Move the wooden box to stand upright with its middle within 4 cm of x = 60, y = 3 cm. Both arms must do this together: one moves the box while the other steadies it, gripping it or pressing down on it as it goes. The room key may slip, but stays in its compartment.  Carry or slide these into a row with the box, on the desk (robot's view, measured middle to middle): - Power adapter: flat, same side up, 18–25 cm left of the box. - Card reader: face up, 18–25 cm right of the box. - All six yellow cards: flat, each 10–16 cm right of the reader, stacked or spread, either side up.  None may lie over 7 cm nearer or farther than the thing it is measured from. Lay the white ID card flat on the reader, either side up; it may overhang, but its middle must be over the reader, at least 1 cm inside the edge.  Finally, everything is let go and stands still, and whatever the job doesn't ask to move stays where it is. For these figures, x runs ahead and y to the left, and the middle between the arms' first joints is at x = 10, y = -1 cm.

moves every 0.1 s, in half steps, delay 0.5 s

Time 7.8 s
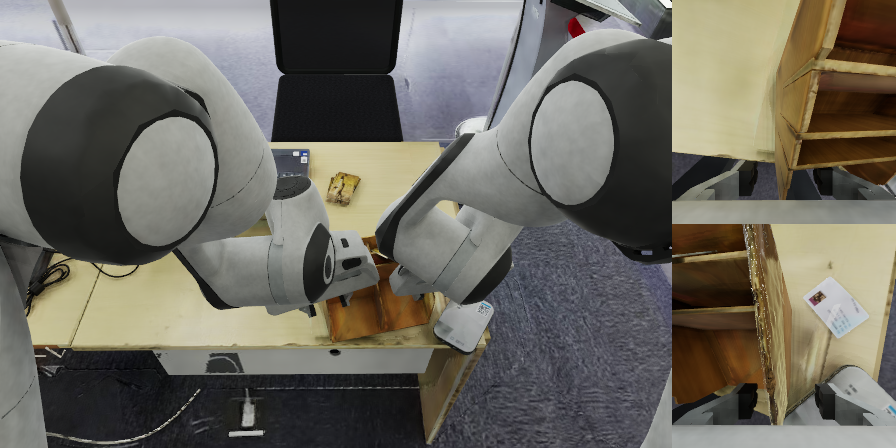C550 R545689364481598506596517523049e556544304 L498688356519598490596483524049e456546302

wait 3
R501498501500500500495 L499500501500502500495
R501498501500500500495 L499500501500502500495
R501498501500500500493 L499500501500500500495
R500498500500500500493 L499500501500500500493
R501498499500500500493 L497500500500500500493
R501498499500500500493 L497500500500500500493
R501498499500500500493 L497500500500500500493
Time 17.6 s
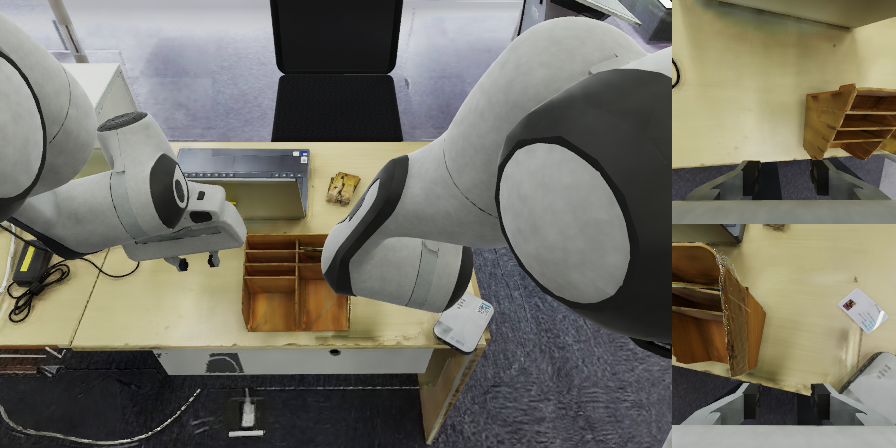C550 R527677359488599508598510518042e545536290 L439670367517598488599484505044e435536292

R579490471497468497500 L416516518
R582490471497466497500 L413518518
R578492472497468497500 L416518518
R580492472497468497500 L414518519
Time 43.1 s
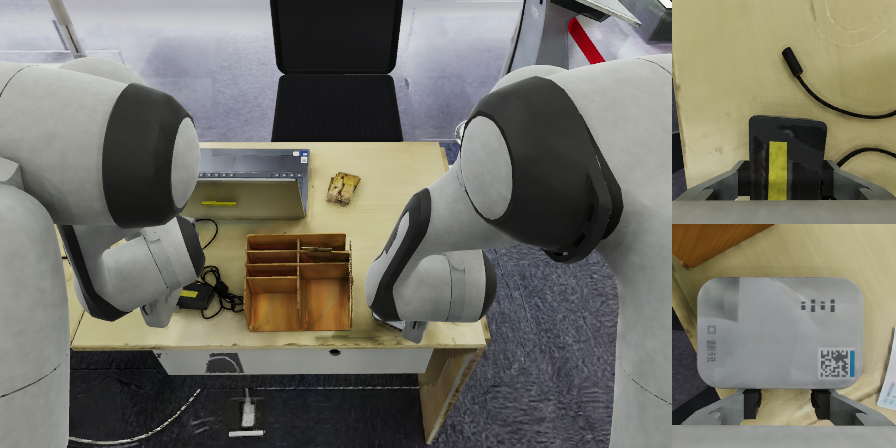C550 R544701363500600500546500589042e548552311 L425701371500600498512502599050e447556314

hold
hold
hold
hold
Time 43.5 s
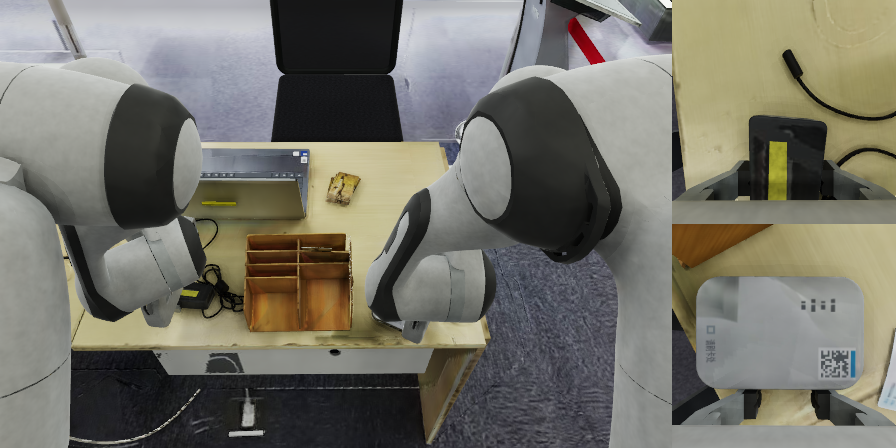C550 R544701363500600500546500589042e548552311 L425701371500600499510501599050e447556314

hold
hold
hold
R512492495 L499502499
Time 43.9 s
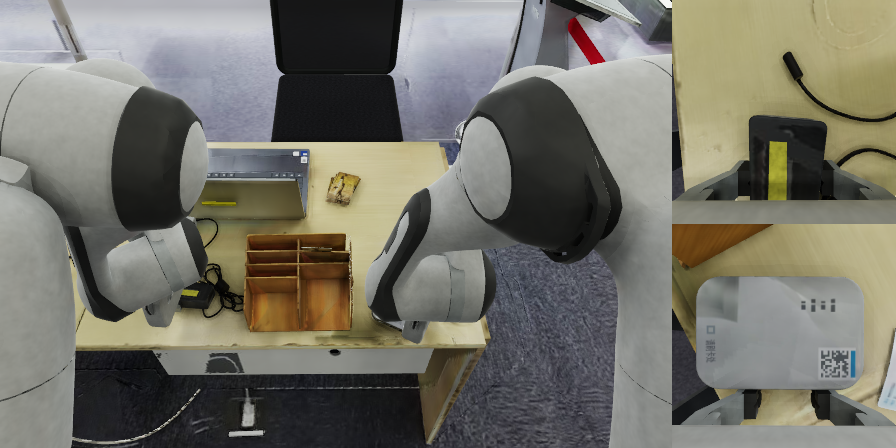C550 R544701363500600500546500589042e548552311 L425701371499600499510501600050e448556314

R520486490 L499506499
R526470493 L499506499500502500525
R528452496 L500506500500502500525
R528434504 L500476500500502500520
R525418510 L501450499
R525424518497498500505 L501422499
R526434528497500500505 L506402492
R527456538497504500512 L507394475496502496500
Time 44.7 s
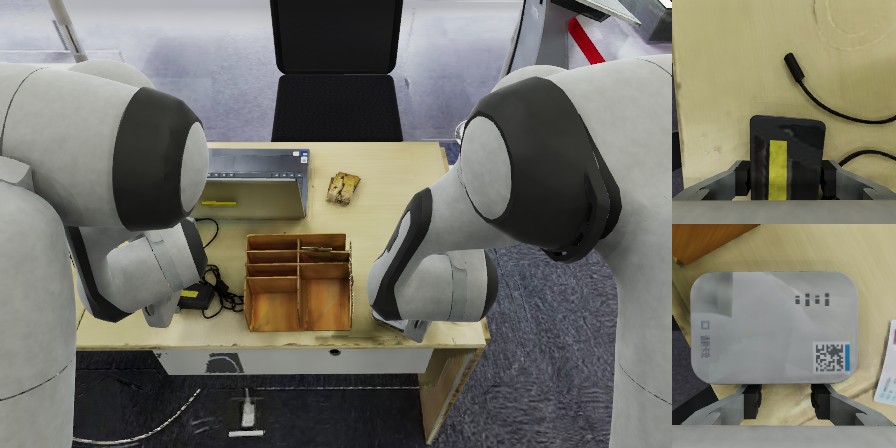C550 R545701363500600500547500588042e549552310 L425701371499600499510501600064e449556313

R526476549496506498509 L505396458493502495500
R527492556494510500513 L500402435493502495500
R529500563494512500508 L495408421494502497500
R524508546496508498505 L497434429494502497500
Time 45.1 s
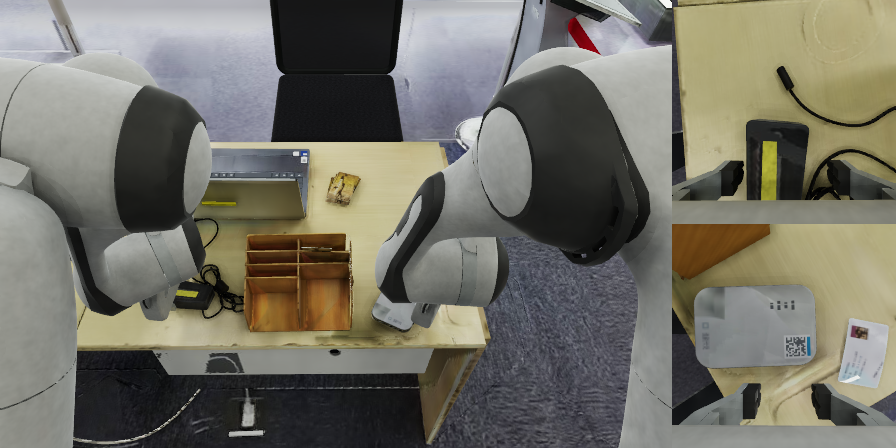C550 R549693367500600502550499587045e550548307 L424696374497600501509499600073e450553311

R525514545496508498508 L500442426494502497500
R525516539496508498508 L503448429494504497500
R525514539494510500506 L500450432493504498500
R521510529494506500500 L504462445494504497500
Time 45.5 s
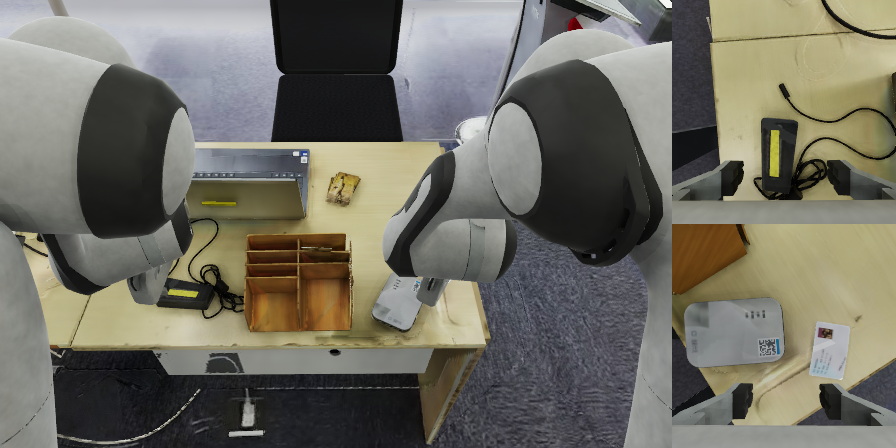C550 R552689375500600502553499584060e551547306 L423682372498600502509498600073e450544302

R520508528494506500509 L505464449494502497500
R519506523494506500509 L503468453494502497500
R519504521494506500505 L503472456494502497500
R518504519 L503474459494504497500
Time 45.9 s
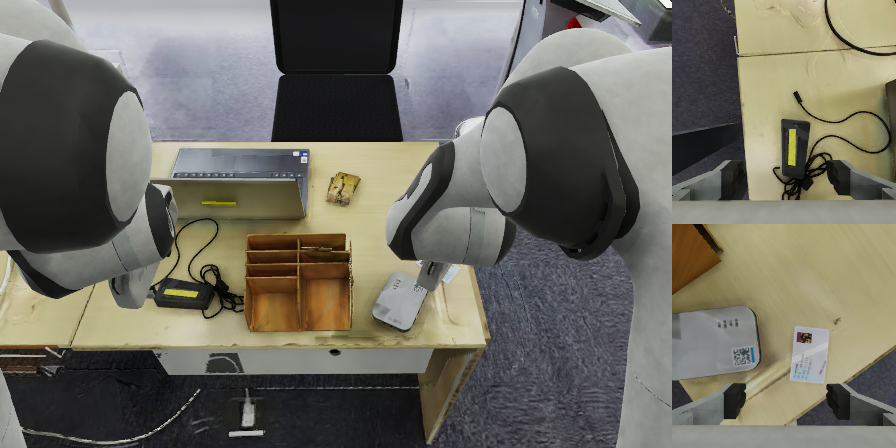C550 R554689382500600502557498582069e551549309 L422674365498600502509498600073e448537293

R518504516 L504476461494504497500
R518504513497502500500 L503476462494504497500
R518506513497504500500 L504478463
R518506513 L504478463
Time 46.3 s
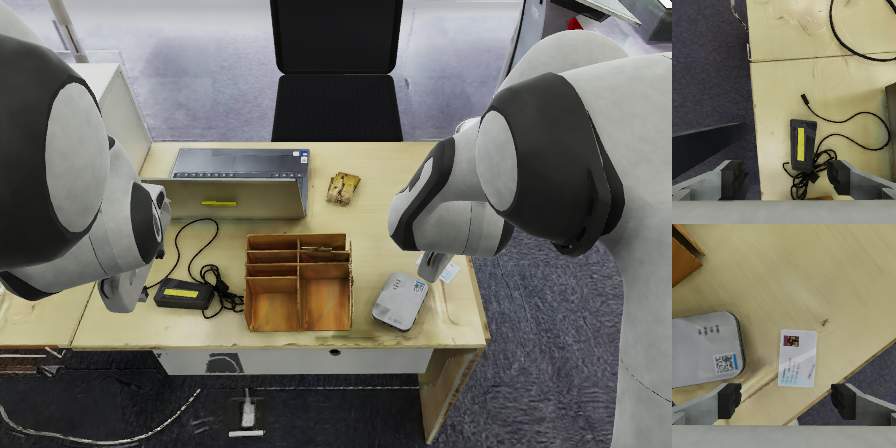C550 R555690386500600502560499580077e551552311 L421669361498600501509499600073e445533287

R515504511 L506482468
R514504506 L505486471
R514502503 L507490475
R513502502 L507492478
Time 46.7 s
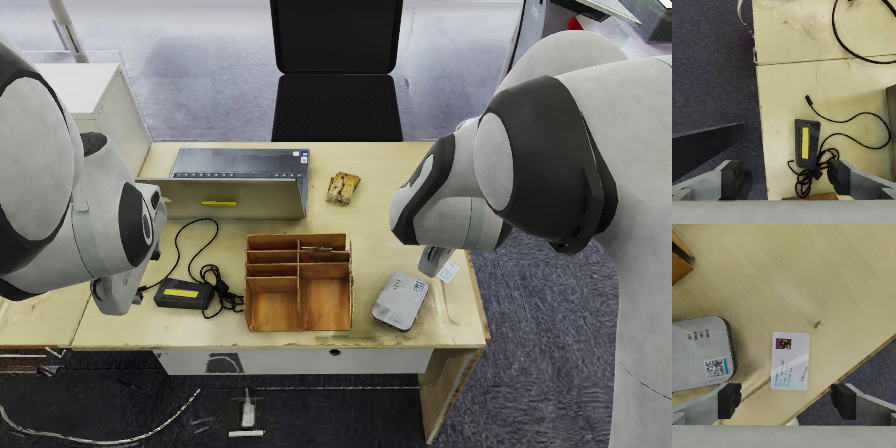C550 R556690388500600502561499579077e552553312 L421667358498600501509499600073e443531283

R511502500 L505494479
R513502499 L505494479
R513502499 L505494479
R513500499 L505494479
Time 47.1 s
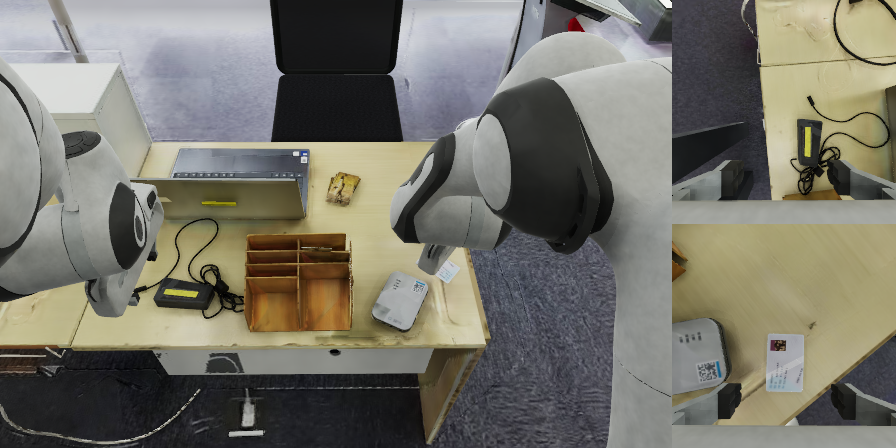C550 R557691390500600502562498578077e552554313 L420665356498600501509499600073e442530280

R513500499 L505494479
R513500499 L504494480
R513500499 L504494483
R513500499 L503494489
R511500500 L502496493
R507500502 L502498493
L500498494
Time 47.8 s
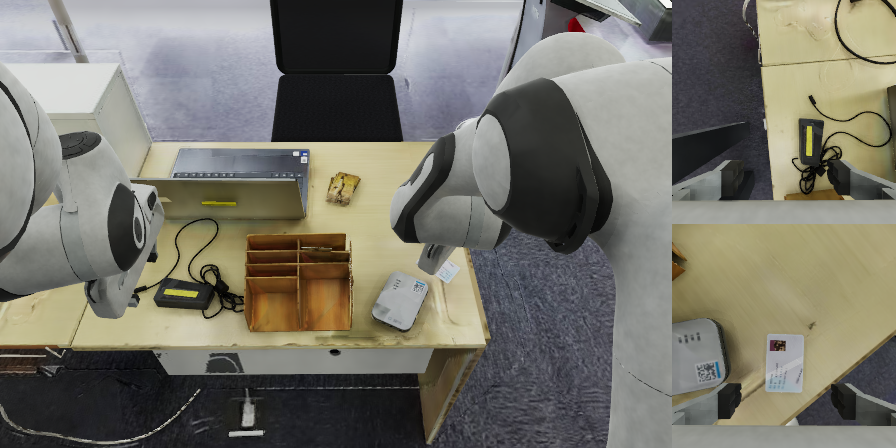C550 R557691390500600502562498578077e552554313 L421665355498600500509500600073e441529279

R497502500 L500498494
R494502500 L502498496
R493502498 L502498496
R496502498 L502498496
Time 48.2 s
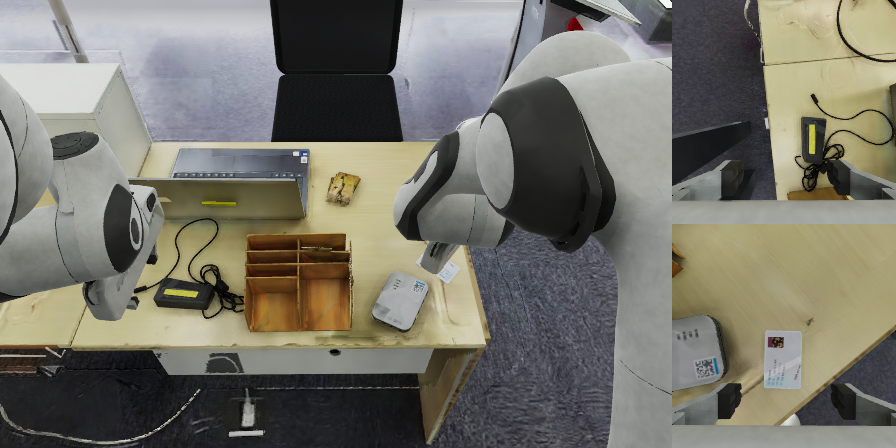C550 R558691390500600501563500578077e553554313 L421664354499600499510501600073e440529278

R496502498 L502498496
R496502498 L502498496
R496502498 L502498496
hold
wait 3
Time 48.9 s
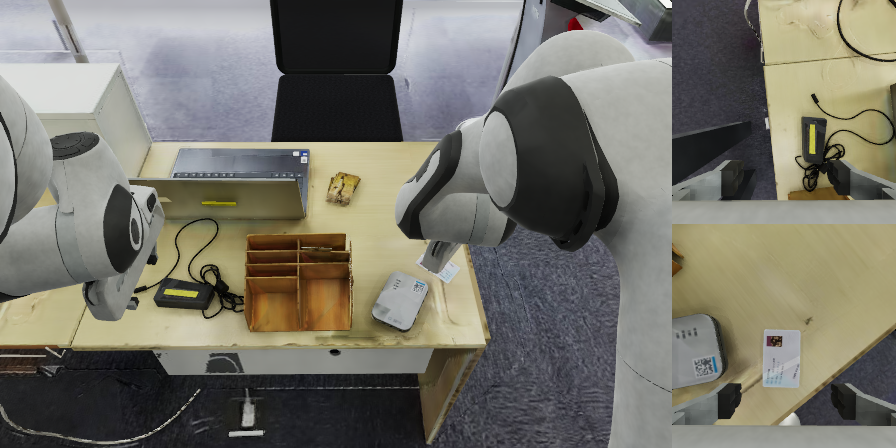C550 R559691390500600500563500578077e553554313 L421664354499600499510501599073e440529278

hold
hold
hold
hold
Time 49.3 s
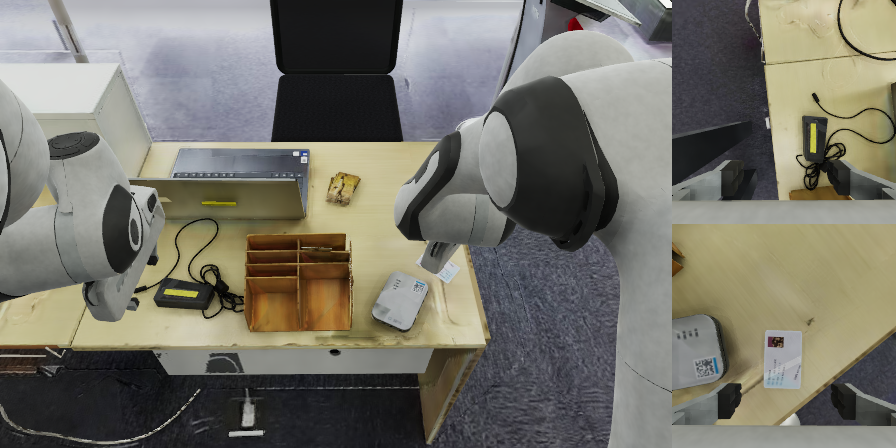C550 R558691390500600500563500578077e553554313 L421664354499600499510501599073e440528277

hold
R497508503
R493516504
R490526507
R487532509500502500500
R487536512
R488536514
R488532514
R488530514
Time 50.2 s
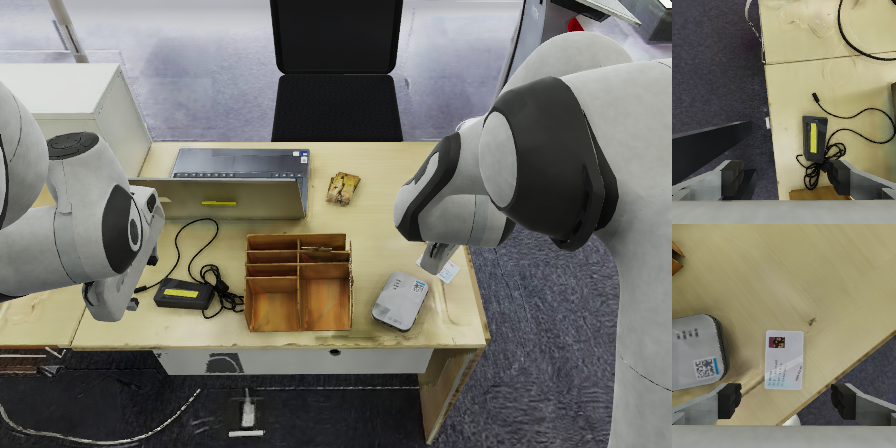C550 R557692389500600500562501578077e553555314 L421664354499600499510501599073e440528277

R491520511
R495516510
R497514508
R498512507
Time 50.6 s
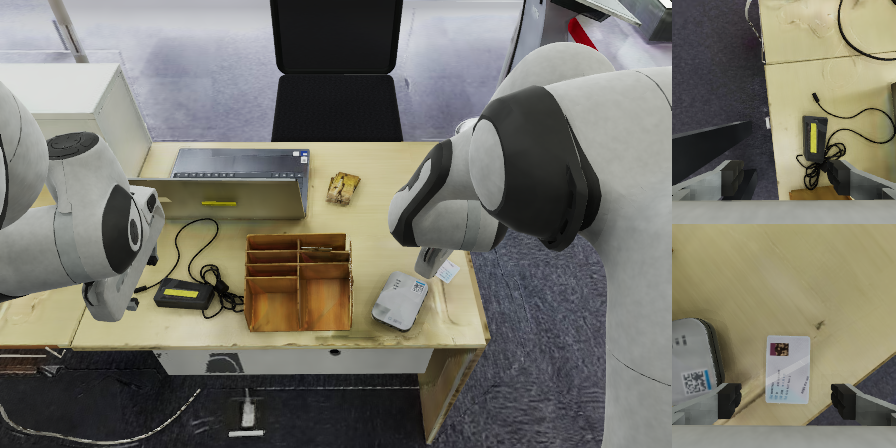C550 R555696390500600498563501578077e552558316 L421664354499600499510501599073e440528277

R498514507
R500512506
R501512507
R501510507
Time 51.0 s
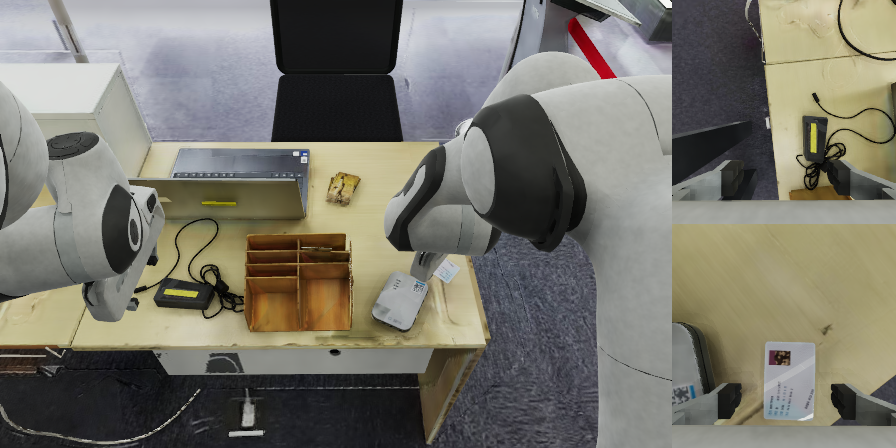C550 R554700391500600498563501578077e552560318 L421664354499600499510501599073e440528277

R501510507
R498510507
R498510507
R498508507
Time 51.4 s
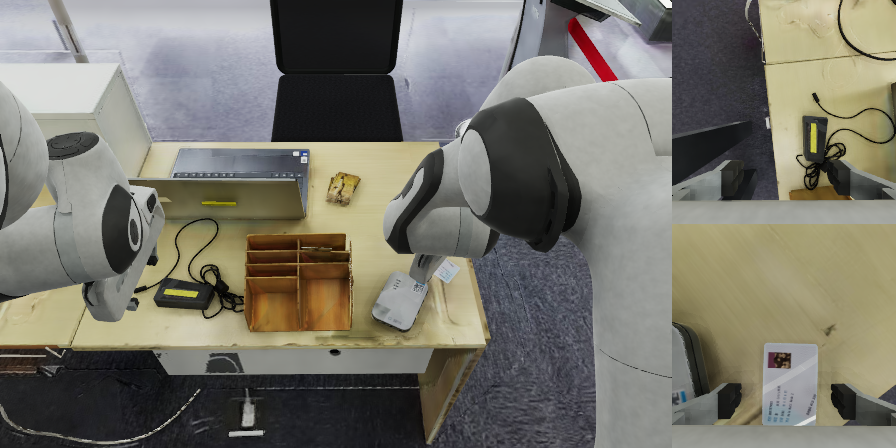C550 R554701391500600498563501578077e552562318 L421664354499600499510501599073e440528277

R500504506
R501502507
R501500507
R500500506
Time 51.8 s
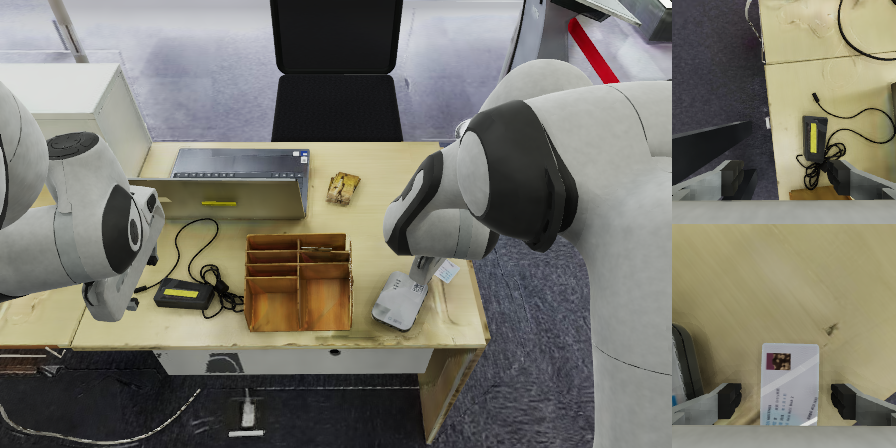C550 R554703391500600498563501578077e552563319 L421664354499600499510501599073e440528277

R500500506
R500502506
R500502506
R500502506
R500502506
R500500506
R501500504
R500500503
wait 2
R499500501500502500495
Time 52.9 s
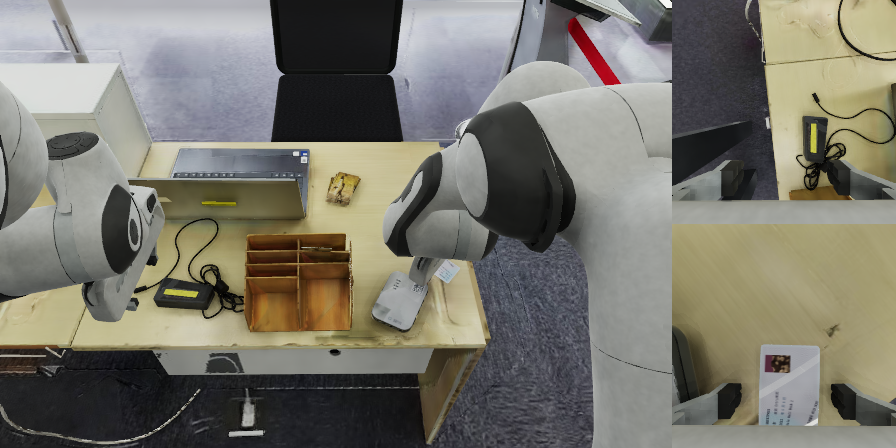C550 R554703391500600499563501578077e552563319 L421664354499600499510501599073e440528277

R499500501500502500495
R499502501500502500494
R500502500500502500494
R500500500500502500494
R500500500500502500494
R500500500500500500494
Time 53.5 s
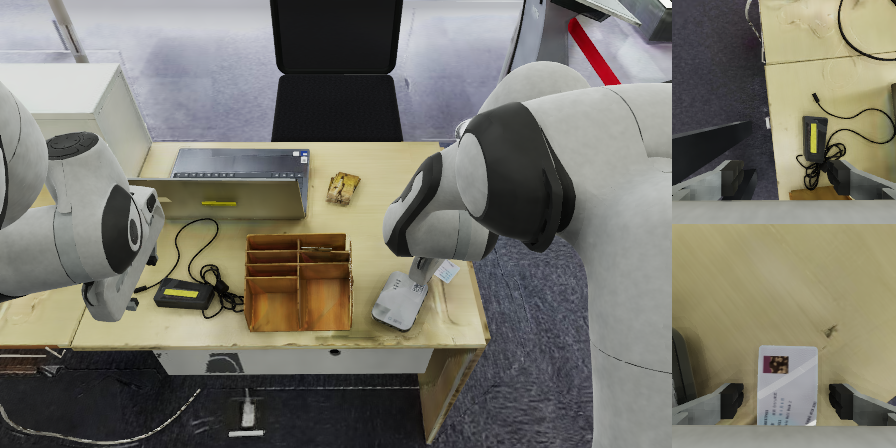C550 R554703391500600499563500578071e552563319 L421664354499600499510501599073e440528277

R500500500500500500494
R500500500500500500494
R500500500500500500494
R500500500500500500494
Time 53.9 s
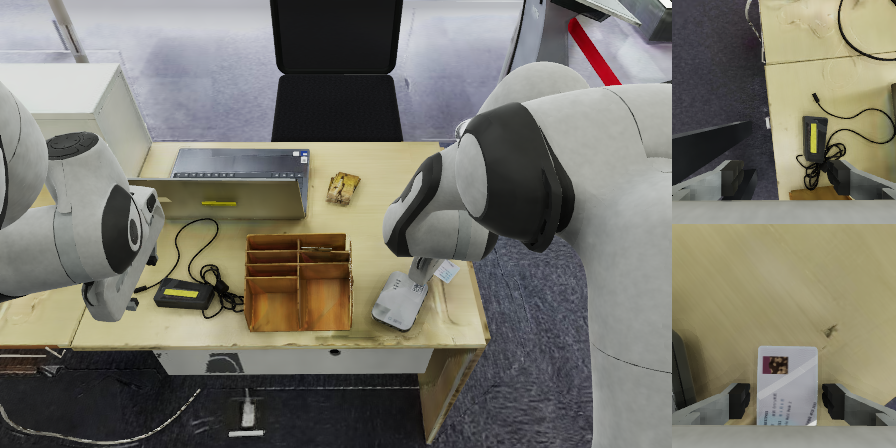C550 R554703391500600499563500577059e552563320 L421664354499600499510501599073e440528277

R500500500500500500495
R500500500500500500495
R500476500500500500507
R500450500
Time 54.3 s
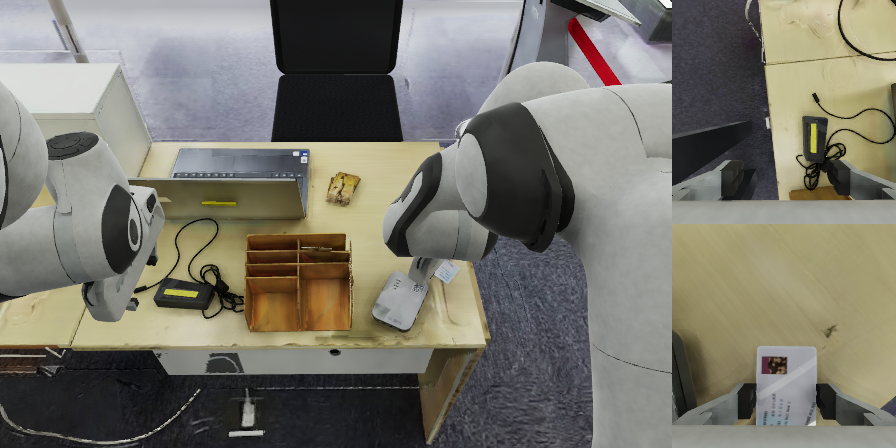C550 R554703391500600499564500577050e552563320 L421664354499600499510501599073e440528277

R500426500
R500406494
R496396484
R494396473
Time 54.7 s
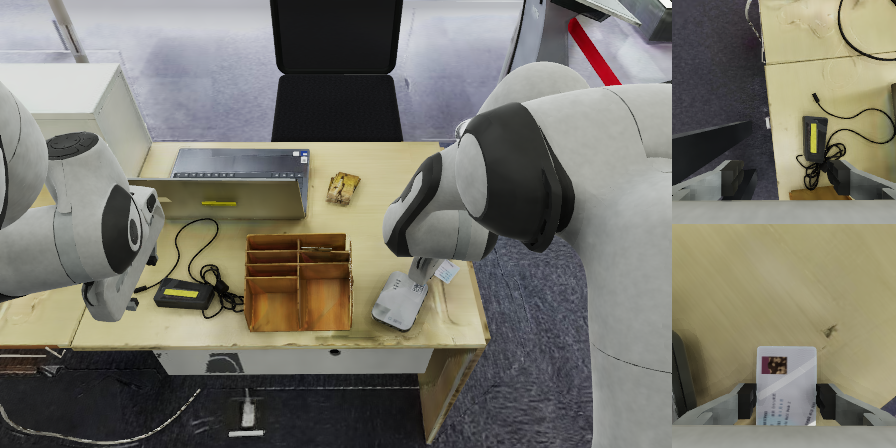C550 R554703392500600499564500577050e552563319 L421664354499600499510501599073e440528277

R474420445496490498500
R459446423497482497500
R444472404496474496500
R438486397497468497500
